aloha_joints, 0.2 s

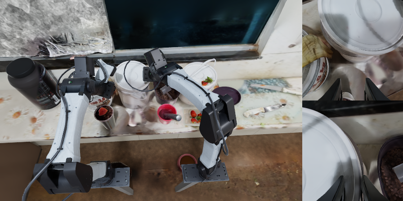R joints 31 104 94 -37 7 26, 440 9 209, 64 24 -73, 11 -97 -22, 20. L joints 0 74 79 -58 15 19, 328 183 262, 58 -27 -77, -42 -91 0, 27. Camera -119 21 836, 54 -2 -84, -5 -100 -1
[-0.008, 1.291, 1.384, -1.018, 0.267, 0.337, 0.27, 0.538, 1.821, 1.637, -0.644, 0.121, 0.460, 0.20]

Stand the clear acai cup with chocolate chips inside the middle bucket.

[-0.008, 1.291, 1.384, -1.018, 0.267, 0.337, 0.16, 0.548, 1.836, 1.614, -0.626, 0.138, 0.469, 0.00]
